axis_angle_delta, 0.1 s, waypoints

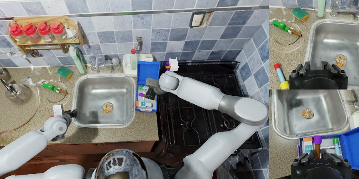R 467 -105 114, 17 33 -93, 97 -21 10, 16. L 388 343 118, 56 8 -82, 11 -99 -2, 34. Camera 21 -42 1143, 43 1 -90, -3 -100 -2

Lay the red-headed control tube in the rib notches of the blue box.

right position: 2.0 -0.3 -0.5; rotation: -0.96 0.24 0.17 6.8; gripper: 0.0
left position: -1.4 3.8 -1.0; rotation: -0.16 0.30 0.94 9.1; gripper: 3.4
